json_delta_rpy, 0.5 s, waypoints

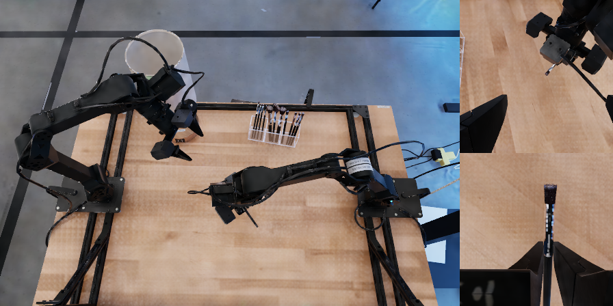R -39 -9 80, 10 9 -99, 60 -80 -2, 6. L 60 129 291, -29 -62 -73, -94 31 11, 79. Camera -308 22 1029, 43 1 -90, 2 -100 0

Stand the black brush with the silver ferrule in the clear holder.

{"right": {"position": {"x": 125.4, "y": -71.6, "z": 52.5}, "rotation": {"roll": 1.6, "pitch": -30.6, "yaw": -16.4}, "grip": 0.00}, "left": {"position": {"x": -0.2, "y": 0.0, "z": -0.1}, "rotation": {"roll": 0.1, "pitch": 0.0, "yaw": -0.1}, "grip": 1.00}}
